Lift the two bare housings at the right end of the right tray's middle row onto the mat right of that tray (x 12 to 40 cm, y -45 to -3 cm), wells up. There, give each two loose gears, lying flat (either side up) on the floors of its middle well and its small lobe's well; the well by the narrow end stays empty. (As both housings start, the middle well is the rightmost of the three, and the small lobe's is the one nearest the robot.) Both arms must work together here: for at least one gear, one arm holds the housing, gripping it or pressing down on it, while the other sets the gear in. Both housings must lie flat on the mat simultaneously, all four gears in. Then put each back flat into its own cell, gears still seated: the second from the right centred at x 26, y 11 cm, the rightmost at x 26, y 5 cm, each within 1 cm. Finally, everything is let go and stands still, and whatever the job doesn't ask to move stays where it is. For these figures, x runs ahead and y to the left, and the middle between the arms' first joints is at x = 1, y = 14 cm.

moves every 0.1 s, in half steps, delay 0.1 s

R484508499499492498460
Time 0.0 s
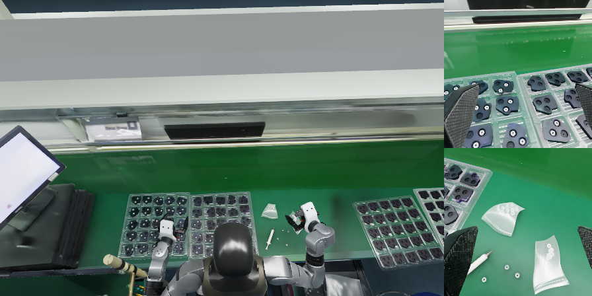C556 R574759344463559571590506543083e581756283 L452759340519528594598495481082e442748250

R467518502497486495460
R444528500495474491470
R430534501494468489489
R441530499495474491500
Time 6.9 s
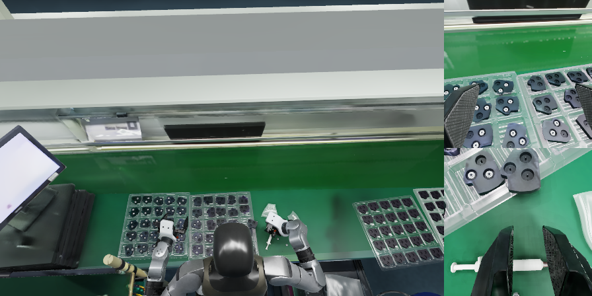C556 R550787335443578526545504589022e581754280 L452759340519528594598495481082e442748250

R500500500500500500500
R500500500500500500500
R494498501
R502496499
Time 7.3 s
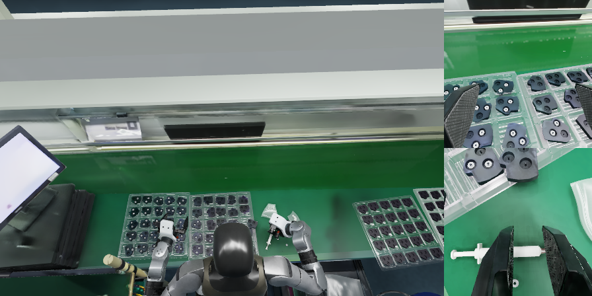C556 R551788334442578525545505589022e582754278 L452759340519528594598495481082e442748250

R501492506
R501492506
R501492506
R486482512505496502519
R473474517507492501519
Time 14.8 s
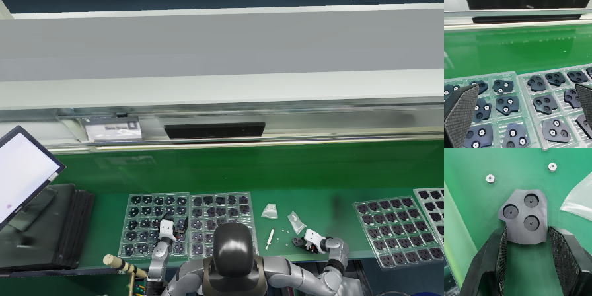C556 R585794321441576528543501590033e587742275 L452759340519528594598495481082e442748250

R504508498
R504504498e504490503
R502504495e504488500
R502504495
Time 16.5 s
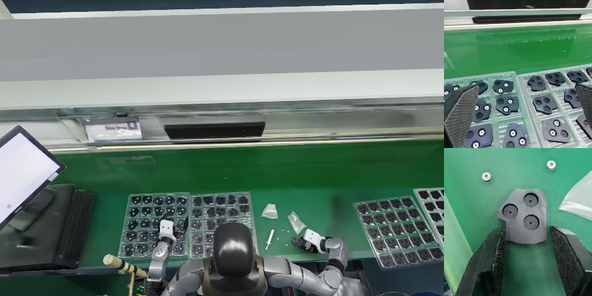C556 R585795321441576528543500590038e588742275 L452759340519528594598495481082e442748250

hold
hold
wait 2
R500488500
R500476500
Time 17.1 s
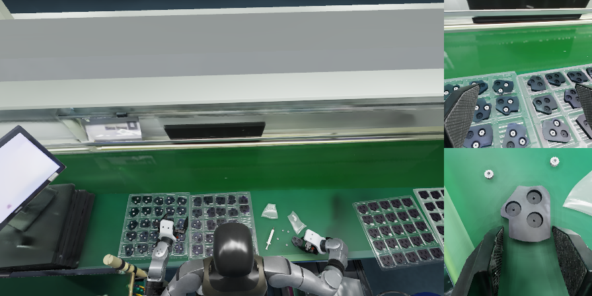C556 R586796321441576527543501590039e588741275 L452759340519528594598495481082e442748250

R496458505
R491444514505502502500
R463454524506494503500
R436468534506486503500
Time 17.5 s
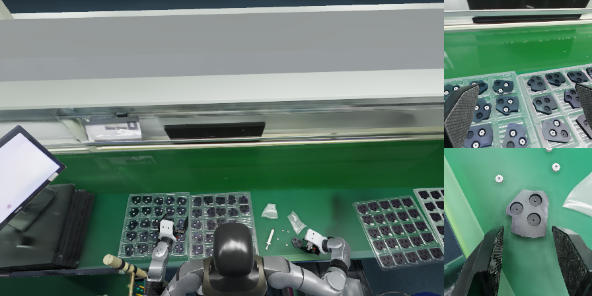C556 R585790319442578525543503590039e589736273 L452759340519528594598495481082e442748250

R435482532506484503500
R433490526504484503500
R427496525502484504500
R420498524501480502500
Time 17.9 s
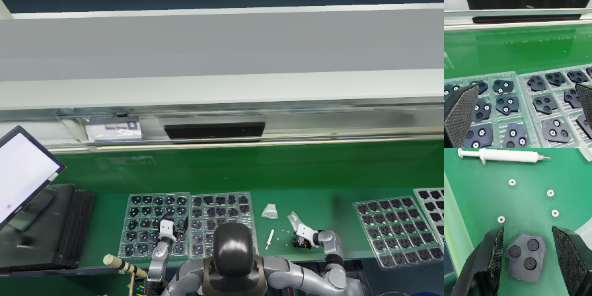C556 R574787324439577521534501594039e590733274 L452759340519528594598495481082e442748250

R419500522500480500500
R418500521500480500500
R420502520498480501500
R420502520497480499500
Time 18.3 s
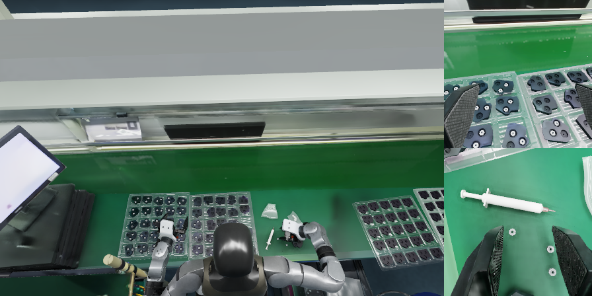C556 R558786330436576513520499598039e590734281 L452759340519528594598495481082e442748250

R421504517497480499500
R422506514497480499500
R422508514496480500500
R422506514495480498500
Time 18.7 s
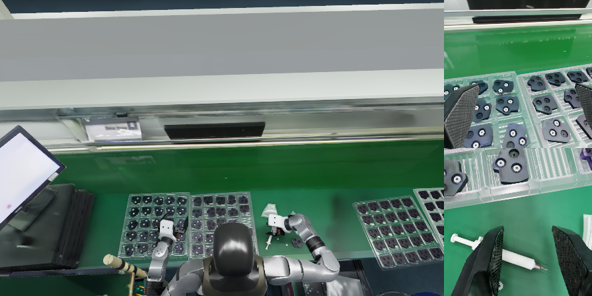C556 R546786334435576507509499600039e589738288 L452759340519528594598495481082e442748250

R423506513496480497500
R423506513496480497500
R423506516497478499500
R429504515499480498500
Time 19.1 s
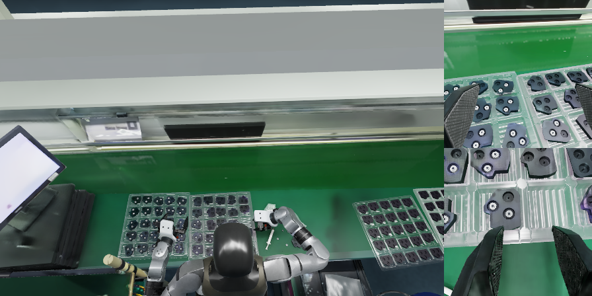C556 R531786338435576498497499600039e584744299 L452759340519528594598495481082e442748250

R455504510498488496500
R462502509500488496500
R461498512502486499500
R457496513503486501500
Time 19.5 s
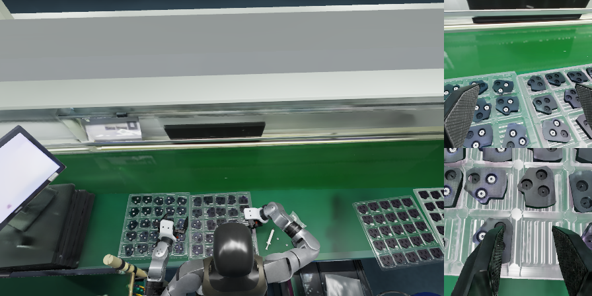C556 R521787340436577491487501599039e578748307 L452759340519528594598495481082e442748250

R468496512502488499500
R472496510503490501500
R481494508503492501500
R483498507503494501500
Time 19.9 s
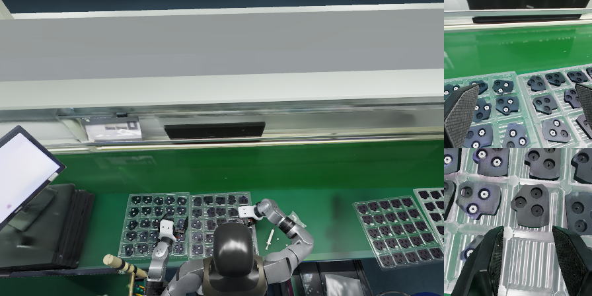C556 R518788341438577487482502598039e575749311 L452759340519528594598495481082e442748250

R483498507504496503500
R481500508
R481498508505496502500
R481500508505496502500
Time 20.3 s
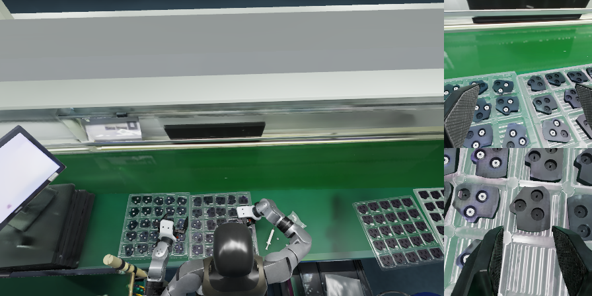C556 R517789341438577486481503598039e573750312 L452759340519528594598495481082e442748250

R482498509505496502500
R484496508505498502500
R488492507505498502500
R488490507505496504500
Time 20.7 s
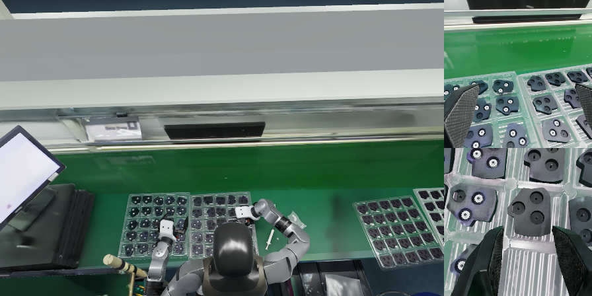C556 R516791341438577486481503598039e572750312 L452759340519528594598495481082e442748250

R489488506505496504500
R489488506505496504500
R488488504505496502500
R491488505
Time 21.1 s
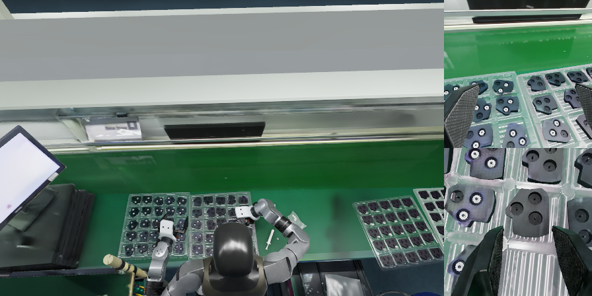C556 R515791342438577486480502598039e572750312 L452759340519528594598495481082e442748250

R495492503
hold
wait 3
R499510503499502503500
R502522504
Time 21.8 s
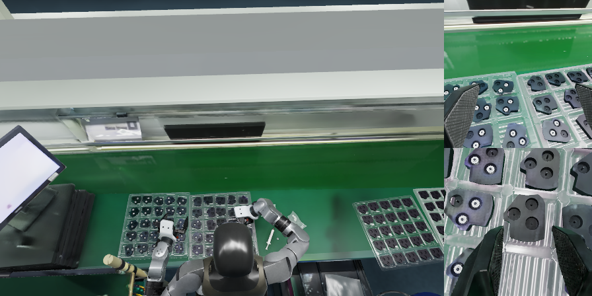C556 R514790342438577486479501598039e572751313 L452759340519528594598495481082e442748250

R504528503
R504526503
R502518499
R503510496
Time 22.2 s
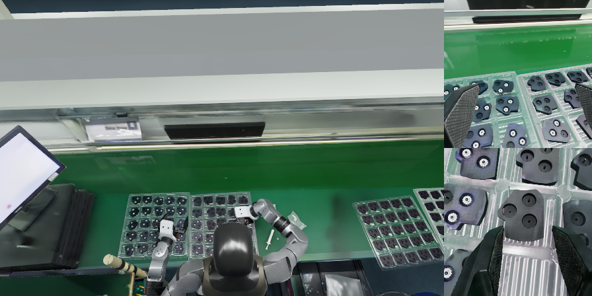C556 R514793343436576487480500598039e571752312 L452759340519528594598495481082e442748250

R502506495
R502506495
R502506495
R502506495
R501504497
R501504497
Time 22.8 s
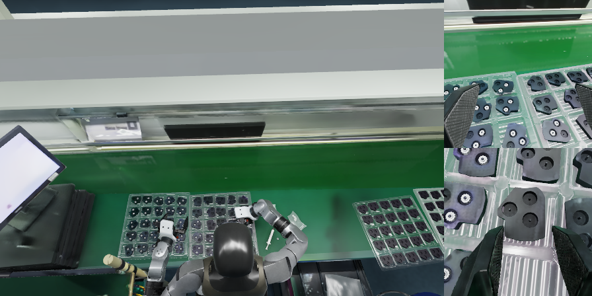C556 R514794343437576487480500598039e571752312 L452759340519528594598495481082e442748250

R501504497
R501502497499500498486 Le493488499
R502502499499500498486 Le495488498
R502502499499502498492
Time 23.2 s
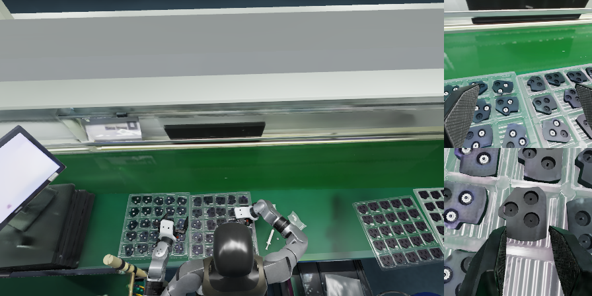C556 R514794342437576487480501598033e571752312 L452759340520528594598496481082e442748250

R500502500500502500492
R500502500500502500492
hold
R502490499 L513504500498506501460
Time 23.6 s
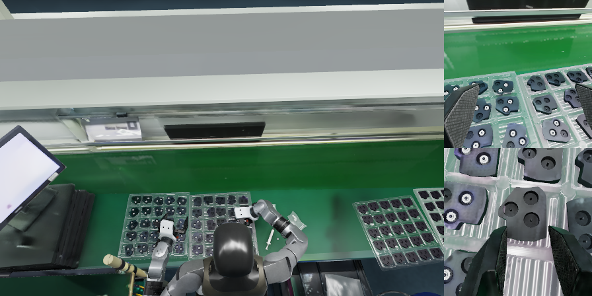C556 R514794342437576487480501598033e571752312 L452759340519528594598495481082e441747250

R502480499 L529508499497510504460
R503460501 L554516499497520506460
R501442502 L574520499494528510460
R516448501500508504490 L583524499492532511463
